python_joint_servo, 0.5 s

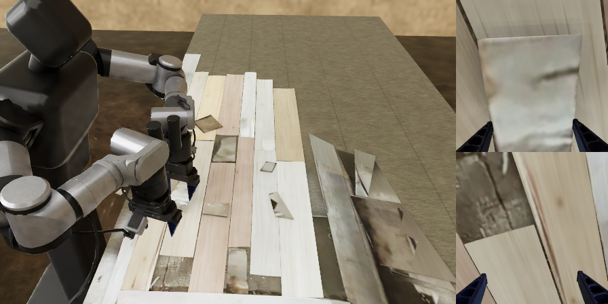R joints -66 -72 54 -122 -85 86 82, 314 -195 96, 0 0 -100, -96 27 0, 77. L joints -77 34 -66 -98 75 88 -66, 328 12 35, 0 0 -100, 97 -25 0, 69. Camera 565 -887 875, -7 80 -59, 100 8 -1
right.servo_j([-1.156, -1.254, 0.937, -2.131, -1.490, 1.502, 1.426])
right.gripper.move(0.077)
left.servo_j([-1.344, 0.590, -1.156, -1.707, 1.310, 1.543, -1.144])
left.gripper.move(0.069)

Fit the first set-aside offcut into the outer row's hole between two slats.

right.gripper.move(0.076)
left.servo_j([-1.172, 1.066, -1.055, -2.120, 1.382, 1.514, -1.167])
left.gripper.move(0.059)
